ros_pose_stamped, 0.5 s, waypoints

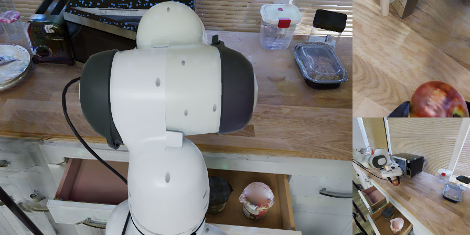R 510 -14 75, 19 -17 -97, 51 -83 24, 71. Camera -274 -27 833, 69 4 -72, 6 -100 0
pose: {position: {x: 0.5103, y: -0.0138, z: 0.0749}, orientation: {x: 0.954, y: 0.273, z: 0.069, w: 0.106}}
gripper: {position: 0.0707}

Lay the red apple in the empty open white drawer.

pose: {position: {x: 0.3605, y: 0.1100, z: 0.0577}, orientation: {x: 0.989, y: 0.001, z: -0.014, w: 0.144}}
gripper: {position: 0.0595}
